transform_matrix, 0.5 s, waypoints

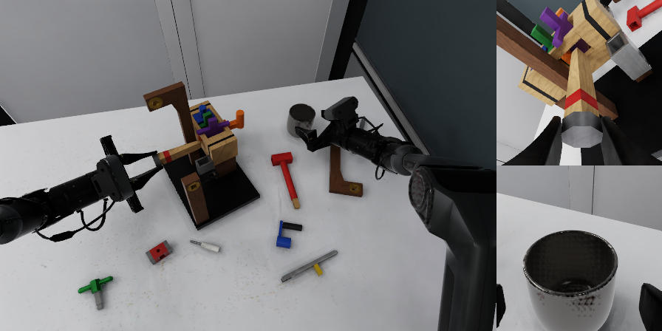R 598 -310 66, 82 46 -34, 49 -87 0, 89. L 495 85 119, 52 -82 -24, -67 -22 -71, 28. Camera 81 -54 646, 57 -9 -81, -16 -99 0
right matrix: 0.296 0.489 0.820 0.598 0.168 -0.872 0.459 -0.310 0.940 0.002 -0.341 0.066; gripper: 0.089
left matrix: -0.526 -0.673 0.520 0.495 -0.532 -0.217 -0.818 0.085 0.663 -0.708 -0.244 0.119; gripper: 0.028

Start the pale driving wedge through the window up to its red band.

right matrix: 0.307 0.477 0.823 0.598 0.161 -0.879 0.450 -0.309 0.938 -0.005 -0.346 0.065; gripper: 0.090
left matrix: -0.524 -0.674 0.520 0.496 -0.533 -0.217 -0.818 0.079 0.665 -0.706 -0.246 0.117; gripper: 0.000
